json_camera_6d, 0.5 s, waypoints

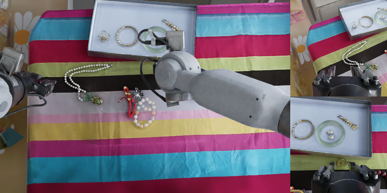R 65 -82 1203, -2 -10 99, 100 -4 1, 33. L -251 -43 1094, 19 -15 97, 92 36 -13, 39. Camera 1119, 0 -33 -94
{"right": {"position": [0.065, -0.082, 1.203], "rotation": [-0.037, -0.994, -0.102, 0.999, -0.039, 0.015], "gripper": 0.033}, "left": {"position": [-0.251, -0.043, 1.094], "rotation": [0.335, -0.920, -0.206, 0.922, 0.365, -0.129], "gripper": 0.039}}

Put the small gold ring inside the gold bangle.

{"right": {"position": [0.067, -0.082, 1.204], "rotation": [-0.035, -0.994, -0.104, 0.999, -0.037, 0.014], "gripper": 0.000}, "left": {"position": [-0.251, -0.043, 1.094], "rotation": [0.336, -0.919, -0.206, 0.922, 0.365, -0.128], "gripper": 0.040}}
